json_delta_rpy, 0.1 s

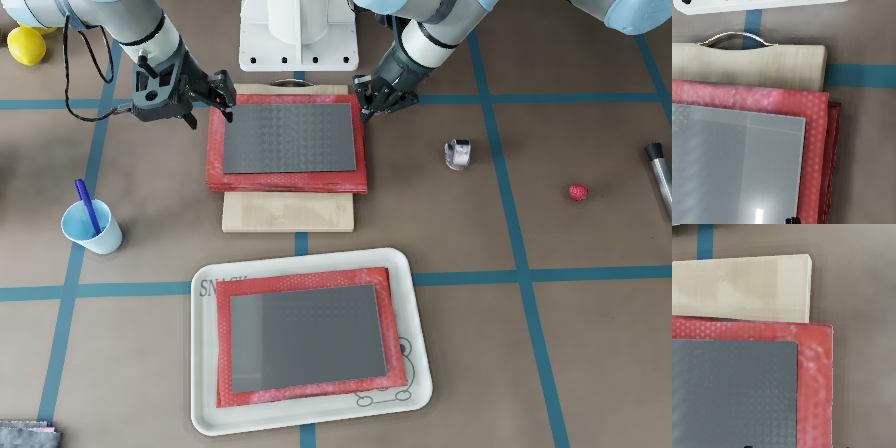R 327 -156 105, 0 26 -97, -1 -97 -26, 66. L 330 116 114, 0 -38 -92, -8 92 -38, 0. Camera 850 2 799, -41 7 -91, 6 100 5

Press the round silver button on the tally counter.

{"left": {"position": {"x": 3.8, "y": 13.5, "z": -2.3}, "rotation": {"roll": 1.5, "pitch": 1.4, "yaw": 5.2}, "grip": 0.00}}
